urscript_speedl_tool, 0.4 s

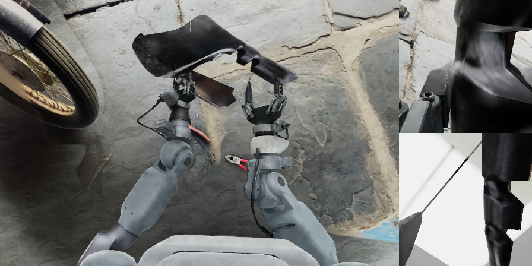R 91 819 326, -1 -6 100, -73 69 3, 88. L -145 966 427, 4 13 99, 86 -52 3, 41. Camera 1310, -9 97 21, 100 10 0

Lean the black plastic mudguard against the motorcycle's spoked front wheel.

speedl(in_tool([0.113, -0.076, -0.054, 0.00, 0.00, 0.00]), a=5) # right
rq_move(33) # right
speedl(in_tool([0.037, -0.112, -0.085, 0.21, -0.12, 0.08]), a=5) # left
rq_move(255) # left
